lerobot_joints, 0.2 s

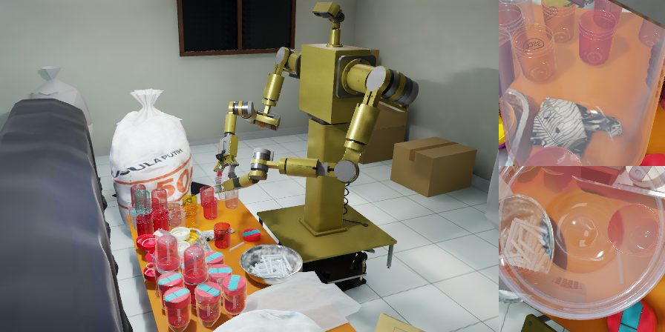R joints -71 96 -144 95 15 -71 -138, 495 10 293, 30 57 -77, 35 -81 -47, 81. L joints -112 -82 134 -76 -74 50 66, 495 19 264, 10 -87 -48, -99 -11 0, 69. Camera 989 1675 997, -32 -88 -34, -94 34 0
{"right_j1.pos": -71.3, "right_j2.pos": 96.2, "right_j3.pos": -144.0, "right_j4.pos": 95.2, "right_j5.pos": 15.5, "right_j6.pos": -70.9, "right_j7.pos": -137.6, "right_grip.pos": 98, "left_j1.pos": -112.4, "left_j2.pos": -82.2, "left_j3.pos": 133.5, "left_j4.pos": -76.0, "left_j5.pos": -74.0, "left_j6.pos": 50.0, "left_j7.pos": 65.7, "left_grip.pos": 83}

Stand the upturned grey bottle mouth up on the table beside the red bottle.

{"right_j1.pos": -71.3, "right_j2.pos": 96.5, "right_j3.pos": -144.1, "right_j4.pos": 94.3, "right_j5.pos": 15.3, "right_j6.pos": -70.3, "right_j7.pos": -137.8, "right_grip.pos": 78, "left_j1.pos": -112.4, "left_j2.pos": -82.2, "left_j3.pos": 133.5, "left_j4.pos": -76.0, "left_j5.pos": -74.0, "left_j6.pos": 50.0, "left_j7.pos": 65.7, "left_grip.pos": 76}
